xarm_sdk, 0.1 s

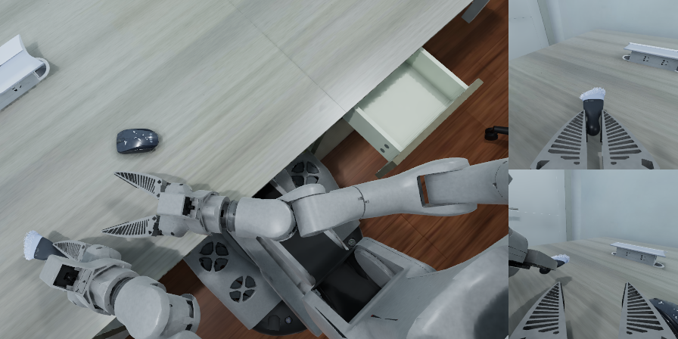R 489 250 75, 75 62 -23, 64 -76 6, 106. L 482 396 73, 72 39 -57, 48 -88 1, 24. Camera 197 134 816, 20 -18 -96, -67 -74 0
right.set_servo_cartesian([489.4, 250.2, 75.3, 165.9, -76.2, 53.9])
right.set_gripper_position(754)
left.set_servo_cartesian([482.2, 396.3, 72.8, 179.5, -55.1, 29.0])
left.set_gripper_position(173)

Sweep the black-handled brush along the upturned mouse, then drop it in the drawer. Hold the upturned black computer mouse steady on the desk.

right.set_servo_cartesian([499.8, 215.4, 75.3, 173.3, -76.0, 47.8])
right.set_gripper_position(767)
left.set_servo_cartesian([482.2, 396.3, 72.8, 179.6, -55.0, 28.9])
left.set_gripper_position(0)
